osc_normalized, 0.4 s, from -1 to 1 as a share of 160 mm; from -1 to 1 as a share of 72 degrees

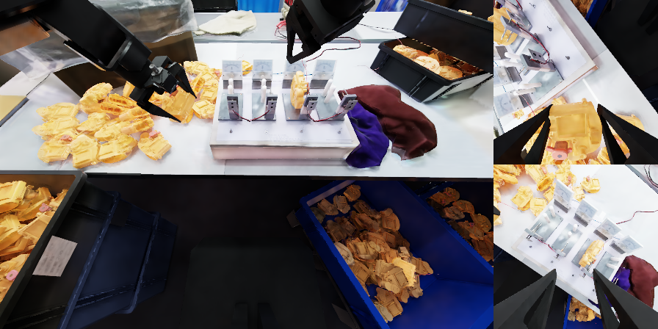R 555 -80 789, 46 17 -87, 58 -80 15, 55. L 529 177 678, 10 -49 -87, -76 52 -38, 67. Base. Camera 219 27 935, 50 0 -86, 0 -100 0

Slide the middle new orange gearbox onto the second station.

[-0.176, 0.156, 0.032, -0.027, -0.202, 0.368, -0.13, -0.202, -0.167, 0.212, -0.186, -0.106, -0.263, 0.04, 0.000, 0.000, 0.000]
